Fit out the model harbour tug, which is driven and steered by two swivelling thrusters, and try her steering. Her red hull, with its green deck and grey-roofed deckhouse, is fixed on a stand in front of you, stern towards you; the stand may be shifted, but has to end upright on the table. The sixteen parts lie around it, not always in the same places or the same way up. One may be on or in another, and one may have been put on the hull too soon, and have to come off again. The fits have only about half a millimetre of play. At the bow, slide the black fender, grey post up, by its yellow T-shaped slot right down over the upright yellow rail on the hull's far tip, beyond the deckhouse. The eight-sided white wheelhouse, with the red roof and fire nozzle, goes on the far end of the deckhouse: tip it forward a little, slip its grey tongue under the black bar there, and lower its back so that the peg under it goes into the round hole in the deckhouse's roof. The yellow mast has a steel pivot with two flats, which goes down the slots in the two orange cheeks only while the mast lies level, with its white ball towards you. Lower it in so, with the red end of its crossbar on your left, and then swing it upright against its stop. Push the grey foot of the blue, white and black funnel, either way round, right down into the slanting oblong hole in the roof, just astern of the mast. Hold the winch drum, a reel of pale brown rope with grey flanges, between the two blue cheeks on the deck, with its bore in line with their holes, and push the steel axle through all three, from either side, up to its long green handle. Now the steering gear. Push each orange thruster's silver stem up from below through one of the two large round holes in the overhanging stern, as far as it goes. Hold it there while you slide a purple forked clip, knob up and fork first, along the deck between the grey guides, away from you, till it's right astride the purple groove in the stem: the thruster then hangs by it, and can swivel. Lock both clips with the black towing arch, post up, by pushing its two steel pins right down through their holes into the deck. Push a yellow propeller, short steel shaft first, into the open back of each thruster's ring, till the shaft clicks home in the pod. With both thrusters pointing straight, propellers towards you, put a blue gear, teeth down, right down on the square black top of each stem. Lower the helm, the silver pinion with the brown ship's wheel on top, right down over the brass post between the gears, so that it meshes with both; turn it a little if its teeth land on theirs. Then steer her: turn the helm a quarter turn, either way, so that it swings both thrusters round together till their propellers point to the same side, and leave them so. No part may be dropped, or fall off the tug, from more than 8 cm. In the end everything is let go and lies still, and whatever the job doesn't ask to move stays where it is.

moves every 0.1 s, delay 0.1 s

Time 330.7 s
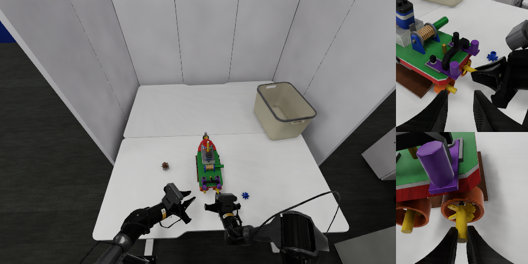C550 R523713329482542589595530505010 L492682324571540558564497423026

hold
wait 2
R499501499500501500490
R499501499499503500490
hold
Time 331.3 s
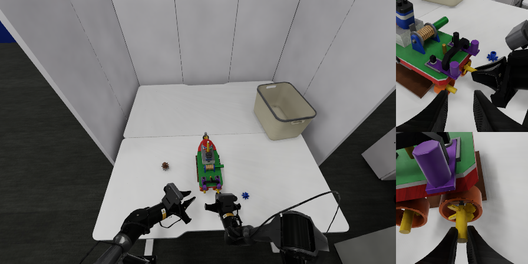C550 R523713329483542589595530504010 L492681324571540558564497423026

R500500500
hold
R499500500
R498500501
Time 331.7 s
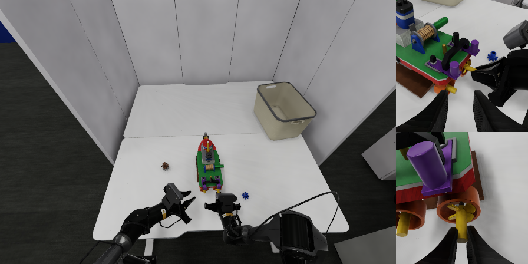C550 R524714330485543589595530501010 L492681324571540558564497423026

R498500502500500500490
R498500503500501501490
R498500503
R499500503
R500500502
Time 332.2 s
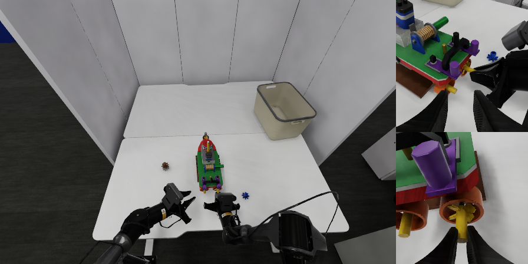C550 R523714330485543589595531501010 L492681324571540558564497423026

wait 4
R500500502
R500500503
R500500504
R499501505
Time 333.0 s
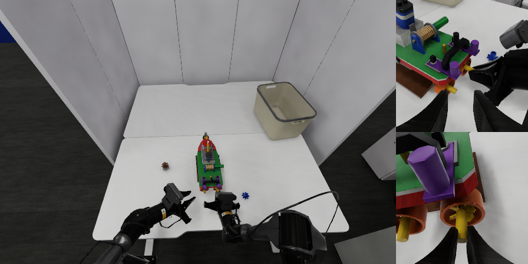C550 R523713331486543589595531500011 L492681324571540558564497423026

R499501505
R499501505
R499501505
R499501504
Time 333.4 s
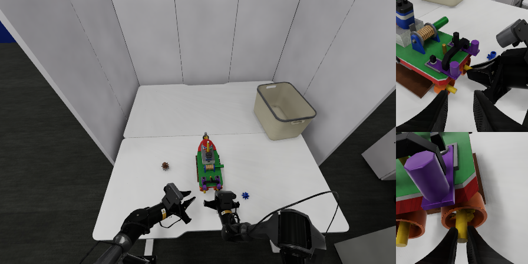C550 R523713332486543589595531500011 L492681324571540558564497423026

R500501504
R500501504
R500501504
R500501504
R501501503
R501501503
R501501502
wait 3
R501501501
hold
hold
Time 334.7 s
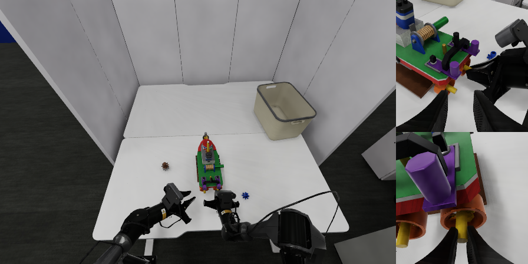C550 R523713332485543589595531501011 L492681324571540558564497423026

hold
hold
hold
hold
R500500500
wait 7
R501500501501496501490
R502500502501492502490
R502500505501494502490
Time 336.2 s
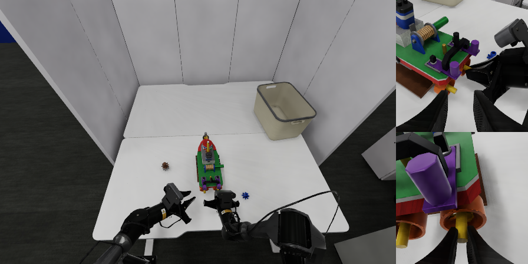C550 R523713333484542589595531503011 L492681324571540558564497423026

R500500505500497502490
R500500504
R500500504
R500500503
